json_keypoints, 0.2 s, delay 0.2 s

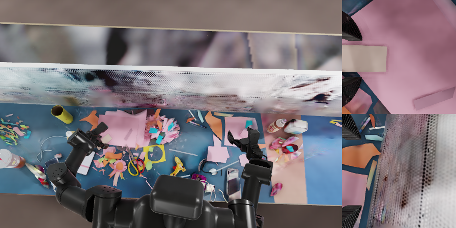R 474 -340 219, 78 22 -59, 27 -96 0, 105. L 367 486 14, 17 -14 -98, -64 -77 0, 64. Camera 73 27 1489, 34 2 -94, 9 -100 1
{"right": {"points": [380.0, -366.2, 289.5, 457.0, -279.9, 219.3, 490.3, -400.6, 219.0]}, "left": {"points": [346.2, 502.6, 130.9, 339.7, 453.7, 13.7, 393.6, 518.3, 14.0]}}

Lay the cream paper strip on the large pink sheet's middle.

{"left": {"points": [348.8, 503.6, 129.9, 341.8, 454.7, 12.6, 396.5, 519.7, 13.0]}}
